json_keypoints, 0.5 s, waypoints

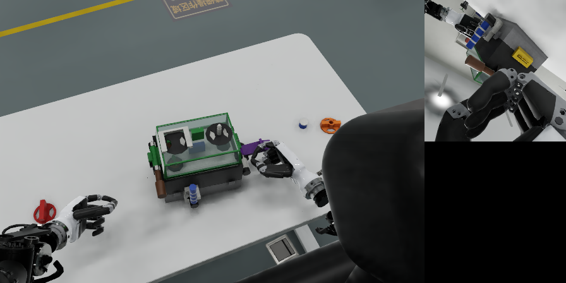R 438 -127 92, 53 81 25, 84 -54 -2, 0, tips -66 121 182, -75 150 201, -73 119 151, -92 124 140, -112 129 130. L 451 205 101, 21 -98 -4, 76 19 -62, 0, tips 49 124 183, 52 161 193, 53 126 143, 74 131 135, 94 134 126. Camera -26 173 968, 51 -22 -83, -39 -92 0
{"right": {"points": [374.3, -224.2, 62.1, 429.3, -121.3, 92.0, 446.1, -132.1, 91.5], "thumb": [-66.1, 121.3, 182.5], "index": [-75.0, 150.4, 200.7], "middle": [-72.7, 119.1, 151.2], "ring": [-92.2, 123.7, 140.1], "little": [-111.8, 128.6, 130.1]}, "left": {"points": [425.3, 321.8, 105.5, 458.4, 206.5, 94.5, 443.2, 202.7, 107.0], "thumb": [49.2, 123.9, 183.4], "index": [51.7, 161.4, 192.5], "middle": [53.1, 126.2, 143.4], "ring": [74.0, 130.9, 134.9], "little": [94.4, 134.4, 126.3]}}

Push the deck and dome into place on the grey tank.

{"right": {"points": [378.9, -210.7, 54.0, 434.2, -108.4, 85.3, 451.0, -119.3, 84.8], "thumb": [-66.2, 120.9, 182.7], "index": [-75.1, 150.8, 200.9]}, "left": {"points": [453.2, 272.5, 94.7, 473.0, 154.0, 86.2, 455.1, 152.1, 94.9]}}
